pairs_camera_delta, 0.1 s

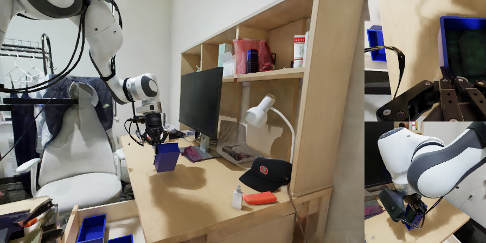R -113 132 790, 13 99 -10, 90 -7 43, 4. Camera 390, 2 -99 -16

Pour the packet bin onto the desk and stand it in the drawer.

position x=+7 y=+5 z=+3 rotation rx=-8.8 ry=+1.9 rz=-4.2 grip=-4
